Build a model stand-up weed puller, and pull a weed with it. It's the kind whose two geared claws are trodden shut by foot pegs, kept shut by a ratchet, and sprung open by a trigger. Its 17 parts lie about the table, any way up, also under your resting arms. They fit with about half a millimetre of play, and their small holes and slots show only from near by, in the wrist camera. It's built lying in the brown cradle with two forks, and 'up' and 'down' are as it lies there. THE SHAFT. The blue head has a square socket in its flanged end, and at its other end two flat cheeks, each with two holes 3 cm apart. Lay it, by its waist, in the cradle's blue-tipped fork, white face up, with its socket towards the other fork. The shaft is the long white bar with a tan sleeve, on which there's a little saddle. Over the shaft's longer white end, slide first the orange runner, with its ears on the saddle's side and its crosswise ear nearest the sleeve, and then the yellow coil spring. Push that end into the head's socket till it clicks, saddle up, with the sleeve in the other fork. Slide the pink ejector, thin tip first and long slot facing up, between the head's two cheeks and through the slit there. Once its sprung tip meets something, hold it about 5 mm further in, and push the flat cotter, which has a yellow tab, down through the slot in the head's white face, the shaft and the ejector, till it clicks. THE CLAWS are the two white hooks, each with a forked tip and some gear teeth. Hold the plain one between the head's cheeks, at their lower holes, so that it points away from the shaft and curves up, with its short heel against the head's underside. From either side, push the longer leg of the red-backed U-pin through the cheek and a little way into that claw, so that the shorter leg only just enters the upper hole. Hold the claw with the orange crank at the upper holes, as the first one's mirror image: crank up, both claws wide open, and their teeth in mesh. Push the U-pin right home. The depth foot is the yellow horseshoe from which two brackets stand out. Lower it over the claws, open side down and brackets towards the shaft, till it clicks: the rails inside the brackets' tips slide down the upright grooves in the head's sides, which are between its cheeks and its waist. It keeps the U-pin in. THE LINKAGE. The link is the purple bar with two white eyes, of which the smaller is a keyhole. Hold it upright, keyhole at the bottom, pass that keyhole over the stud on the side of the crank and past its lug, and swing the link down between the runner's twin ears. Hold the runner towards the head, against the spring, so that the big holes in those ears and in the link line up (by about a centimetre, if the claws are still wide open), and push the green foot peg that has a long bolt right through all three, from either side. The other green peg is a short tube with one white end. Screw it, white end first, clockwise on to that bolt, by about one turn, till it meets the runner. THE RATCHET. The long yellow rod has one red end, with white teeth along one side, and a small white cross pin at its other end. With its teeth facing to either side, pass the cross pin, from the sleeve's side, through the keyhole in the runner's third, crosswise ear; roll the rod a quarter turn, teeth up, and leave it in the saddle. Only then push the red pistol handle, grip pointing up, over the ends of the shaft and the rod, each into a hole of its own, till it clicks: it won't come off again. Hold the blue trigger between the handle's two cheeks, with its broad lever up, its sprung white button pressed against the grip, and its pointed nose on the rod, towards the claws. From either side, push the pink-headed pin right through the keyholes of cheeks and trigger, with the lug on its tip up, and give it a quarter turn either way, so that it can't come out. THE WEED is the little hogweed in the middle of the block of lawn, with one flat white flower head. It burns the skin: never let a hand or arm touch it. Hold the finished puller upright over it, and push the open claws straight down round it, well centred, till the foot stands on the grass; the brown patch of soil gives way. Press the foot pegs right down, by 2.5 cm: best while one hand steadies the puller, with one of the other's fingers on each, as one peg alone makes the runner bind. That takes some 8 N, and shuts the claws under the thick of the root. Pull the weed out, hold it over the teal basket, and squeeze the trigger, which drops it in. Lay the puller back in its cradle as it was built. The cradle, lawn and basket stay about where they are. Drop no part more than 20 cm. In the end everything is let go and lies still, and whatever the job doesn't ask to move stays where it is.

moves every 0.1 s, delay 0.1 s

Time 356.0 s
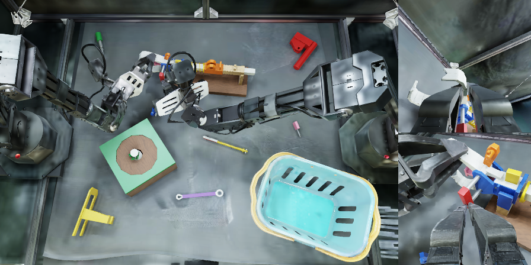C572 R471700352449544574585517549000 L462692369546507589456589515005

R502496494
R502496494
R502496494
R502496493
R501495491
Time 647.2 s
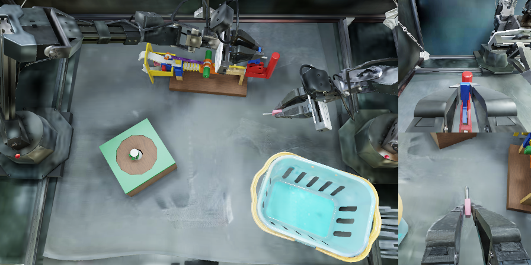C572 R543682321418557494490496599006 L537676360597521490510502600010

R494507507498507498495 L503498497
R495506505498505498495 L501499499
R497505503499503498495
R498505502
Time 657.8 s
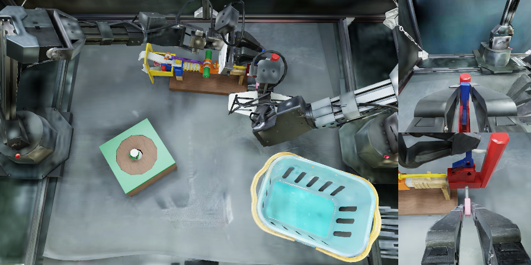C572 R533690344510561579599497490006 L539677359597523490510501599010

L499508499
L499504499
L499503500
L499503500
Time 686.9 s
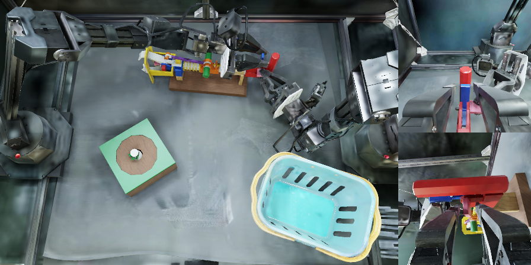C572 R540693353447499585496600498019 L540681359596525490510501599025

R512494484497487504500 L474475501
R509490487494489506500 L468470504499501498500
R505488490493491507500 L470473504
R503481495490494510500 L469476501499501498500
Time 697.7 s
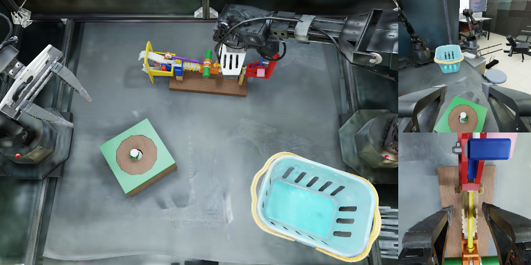C572 R521701362514599496492497400036 L442642304583529451552496585051

R502502499 L504502506496499502500
R502502498 L504501506496499501500
R502502498 L504501506496500501500
R502502499 L504501506496500501500
R502502499 L504501506495499501500
R502502499 L504501506496499501500
R502502499 L504501505496499501500
R502502499 L503501505496500501500
L503501505496500501500
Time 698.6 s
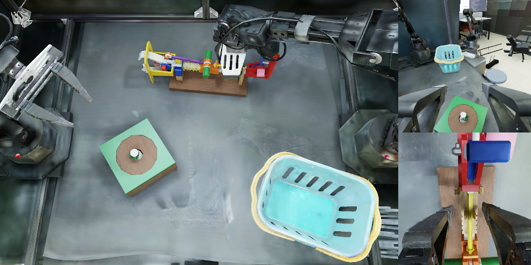C572 R522701361514599496492497400036 L442642304583529452552496586051

L504501505496500501500
L504501506496500501500
L504501506496499501500
R500500500500500500464 L504501506496499501500
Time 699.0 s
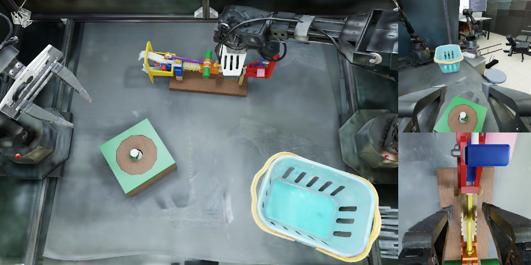C572 R522702361515599495492496400036 L442642304582529451552496585051

R500500500500500500464 L504501506496499501500
R500500500500500500479 L504501506496500501500
R500500501500500500483 L504501506496500501500
R500500500500500500483 L504501506496499501500
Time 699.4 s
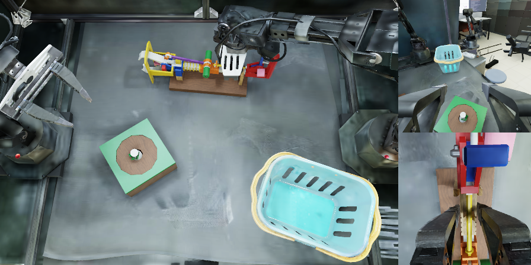C572 R522702361515599495492496400019 L442642304582529452552496585051

R499500500500500500483 L504501506496499501500
L504501506496499501500
L503501505496500501500
L503501505496500501500
L504501506496499501500
L504501506496499501500
L504501506496499501500
L504501505496500501500
L504501505496500501500
L504501506496499501500
L504501506496499501500
L504501506496499501500
L504501505496500501500
L503501505496500501500
L503501505496500501500
L504501506496499501500
L504501506496499501500
L504501506496499501500
L504501505496500501500
L504501505496500501500
L504501506496499501500
L504501506496499501500
L504501506496499501500
L503501505496500501500
L504501505496500501500
L504501506496499501500
R500499500501500503490 L504501506496499501500
R500498500501500507490 L504501506496499501500
R500498500501500510490 L504501505496500501500
R500497500501500510490 L504501506496500501500
R500496500501499510490 L504501505496500501500
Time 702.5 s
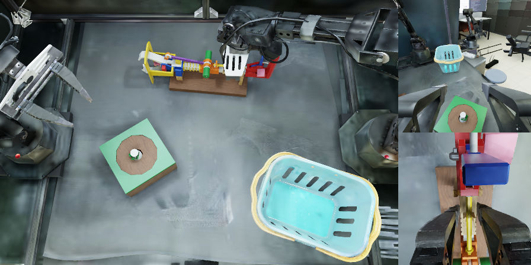C572 R522702361508600496492497400019 L442642304582529452552496586051

R500495499501499510490 L504501506496499501500
R500494500501499510490 L504501506496499501500
R500493499501499509490 L504501506496500501500
R500491499501499509490 L503501505496500501500
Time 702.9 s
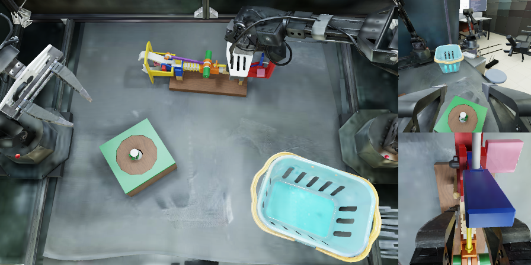C572 R522702361498600497492496400019 L442642304583529452552496586051

R500489499501500510490 L504501506496499501500
R500487500501500508490 L504501506496499501500
R500486499501499505490 L504501506496499501500
R500483500501500503490 L504501505496500501500
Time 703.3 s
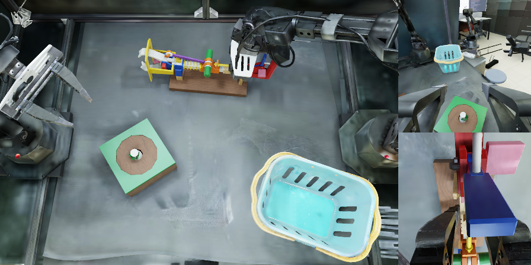C572 R522702361490600497493496400019 L442642304582529452552496585051

R500483500501500503490 L504501505496500501500
R500482501501500503490 L504501506496499501500
R499481501501500503490 L504501506496499501500
R498480501501500503490 L504501505496500501500
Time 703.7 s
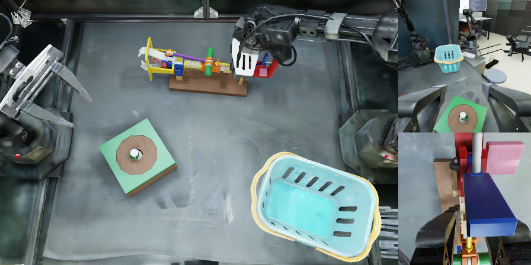C572 R523700360490599497494496400019 L442642304582529452552496586051

R498480502502500503490 L504501505496500501500
R496478503502500504490 L503501505496499501500
R496478504502501504490 L504501505496499501500
R495477503502501504490 L504501506496500501500
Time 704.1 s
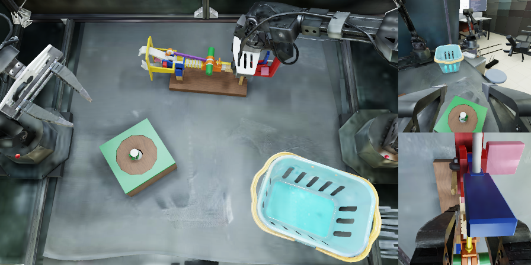C572 R523697360491599496494496400019 L442642304583529452552496586051

R496478503502500504490 L504501506495500501500
R496478503502500504490 L503501506495500501500
R497478503502501503490 L504501505496499501500
R496478503502501503490 L504501506496499501500
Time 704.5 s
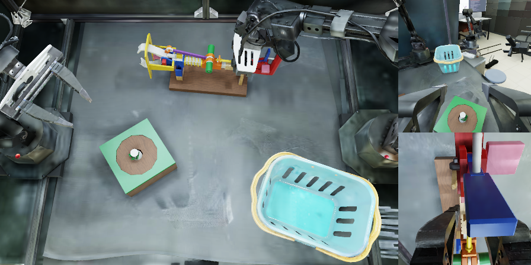C572 R523694360491599496494496400019 L441642304582529451552496585051

R496478503502500504490 L504501506496499501500
R496481503502500504490 L504501506496499501500
R496483503502500504490 L504501506496500501500
R496485502502500503490 L503501505496500501500
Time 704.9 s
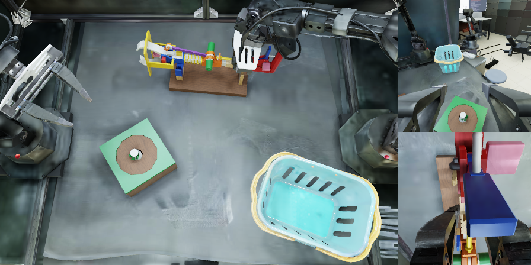C572 R523692360491599496493496400019 L442642304583529452552496586051

R496487502502500503490 L504501506496499501500
R496486502502500504490 L504501506496500501500
R497487503502501504490 L504501506496500501500
R496487502501501504490 L504501506496499501500
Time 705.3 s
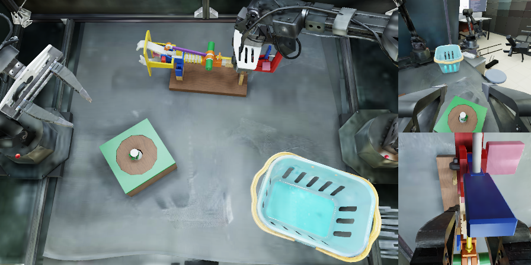C572 R523692360491600497494496400019 L442642304582529451552496585051

R497487502501501503490 L504501506496499501500
R497487502501500503490 L504501506496499501500
R497488502502500503490 L504501505496500501500
R497488503502500504490 L504501505496500501500
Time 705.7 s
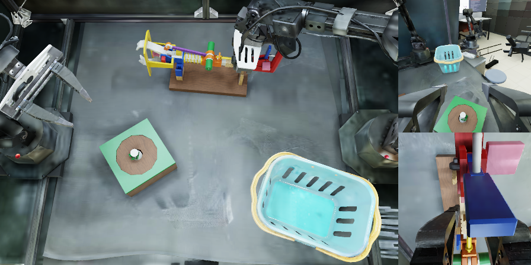C572 R523691360491599496494496400019 L442642304582529451552496585051

R497488503502500504490 L504501505496500501500
R497488502502501503490 L504501506496499501500
R497488502501500503490 L504501506496499501500
R497488502501501503490 L504501506496499501500
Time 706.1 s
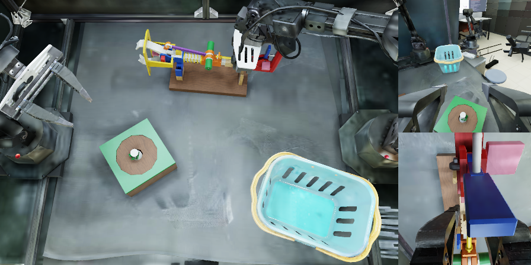C572 R523691360490599497494496400019 L442642304582529452552496586051

R497488502502500503490 L503501505496500501500
R497488502502500503490 L503501505496500501500
R497488502501500504490 L504501505496499501500
R497488503502500504490 L504501506496499501500
R496488503502500504490 L504501506496500501500
R497488502502501503490 L504501506496500501500
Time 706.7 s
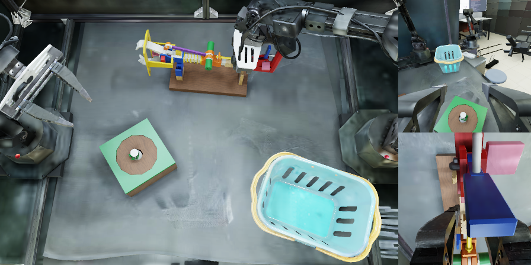C572 R523691360490599496494496400019 L442642304583529452552496586051

R498488502501501503490 L504501505496500501500
R498488502502500503490 L504501505496499501500
R497488502502500503490 L504501506496499501500
R497488502502500503490 L504501506496500501500
R497474502503498503490 L503501505496500501500
R495460500504496503490 L504501506496499501500
R492457498509490504490 L504501506496499501500
R489463494513484505490 L504501506496499501500
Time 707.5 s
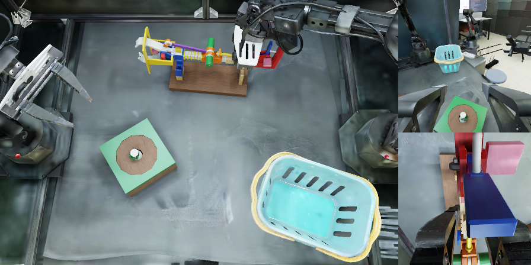C572 R523686361491600498496498400019 L442642304583529452552496586051

R487468491515480505490 L503501505496500501500
R486469490515480505490 L503501505496500501500
R488470490515481504490 L504501505496500501500
R489470491515481504490 L504501506496499501500
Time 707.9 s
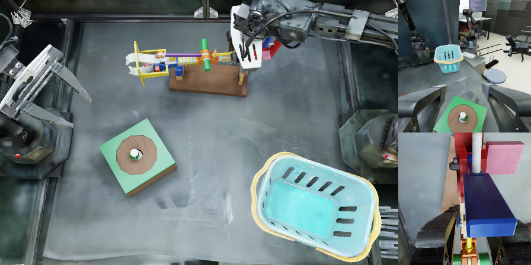C572 R519678358488599511518513403019 L442642304582529451552496585051

R489470490515481504490 L504501506496499501500
R489469489515481504490 L504501506496499501500
R490469489515481503490 L504501506496500501500
R491470488515480503490 L504501506496500501500
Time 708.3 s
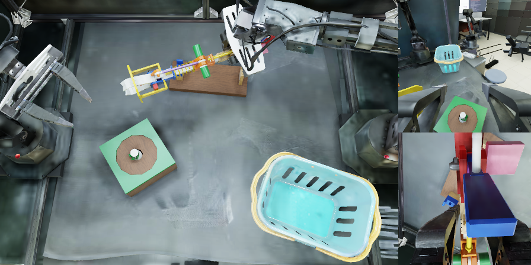C572 R515671355482595524539529413019 L442642304582529451552496585051

R491468488516481504490 L504501506496499501500
R491467488516481504490 L504501506496499501500
R491466487516481504490 L504501506496499501500
R491467485516481503490 L504501505496500501500
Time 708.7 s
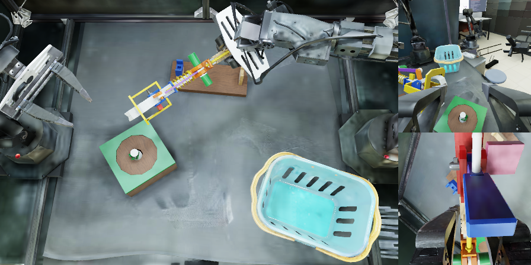C572 R512662351474590535557543430019 L442642304582529451552496585051

R491466485516481503490 L504501505496500501500
R492466484516481504490 L504501505496500501500
R492464483517482504490 L504501506496499501500
R493464483517482504490 L504501506496499501500
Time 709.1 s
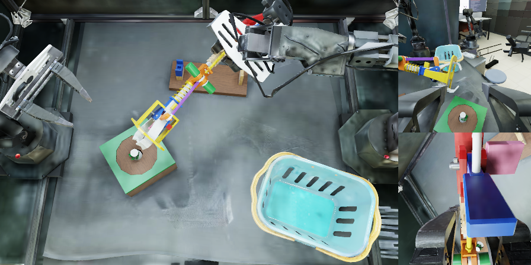C572 R508653346465583544570554453019 L442642304582529451552496585051

R492463482517482504490 L504501506496499501500
R492462482517482504490 L503501505496500501500
R489464483518483504490 L503501505496500501500
R486464484518483503490 L504501505496499501500
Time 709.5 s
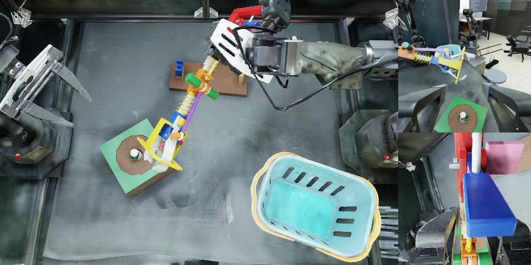C572 R505644339454573550576562480019 L442642304582529451552496585051

R481466485519484503490 L504501506496499501500
R476465487520484503490 L504501506496500501500
R469467488520485502490 L504501506496500501500
R465473487521486501490 L504501506496499501500
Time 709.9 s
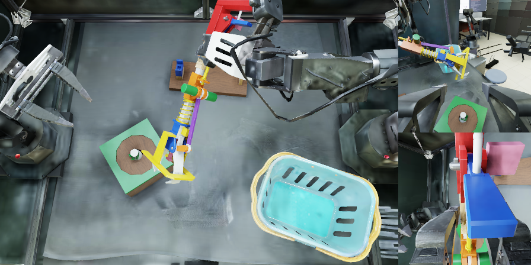C572 R499635334444562555578563508019 L442642304583529452552496586051

R462475486521487501490 L504501505496499501500
R462474484521487500490 L504501505496499501500
R463475482521487500490 L503501505496500501500
R464474481522487501490 L503501505496500501500
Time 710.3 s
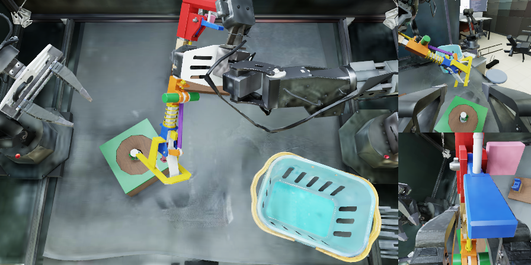C572 R487630330437551559576555534019 L442642305583529452551496586051

R465475479522488501490 L503501506496500501500
R466474476522488501490 L504501506496500501500
R467474474522488501490 L504501506496499501500
R468474473522489502490 L504501506496499501500
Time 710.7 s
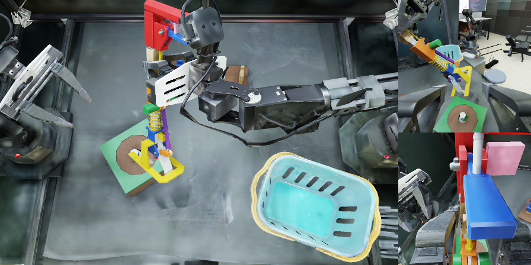C572 R475626322430538561572540557019 L441642304582529451552496585051

R470475471522489502490 L504501506496499501500
R471475470522489502490 L504501506496499501500
R473474467522489502490 L504501506496500501500
R475475468522491502490 L504501506496500501500
